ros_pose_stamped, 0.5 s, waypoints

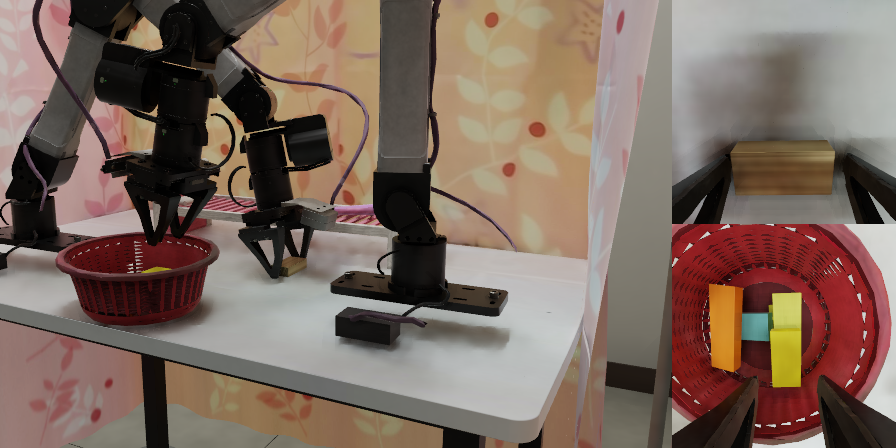R -74 -7 98, 0 21 -98, 100 -1 0, 41. L 135 -62 14, 0 -21 -98, -100 1 0, 75. Camera -689 -517 269, 89 40 -20, 41 -91 1
right_pose: {position: {x: -0.0738, y: -0.0072, z: 0.0985}, orientation: {x: -0.707, y: -0.699, z: -0.077, w: 0.076}}
right_gripper: {position: 0.0405}
left_pose: {position: {x: 0.1348, y: -0.0622, z: 0.0139}, orientation: {x: 0.699, y: -0.708, z: 0.073, w: 0.074}}
left_gripper: {position: 0.0755}

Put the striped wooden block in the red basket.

right_pose: {position: {x: -0.0353, y: -0.0611, z: 0.1433}, orientation: {x: -0.761, y: -0.641, z: -0.079, w: 0.065}}
right_gripper: {position: 0.0401}
left_pose: {position: {x: 0.1365, y: -0.0622, z: 0.0090}, orientation: {x: 0.705, y: -0.702, z: 0.073, w: 0.072}}
left_gripper: {position: 0.0358}
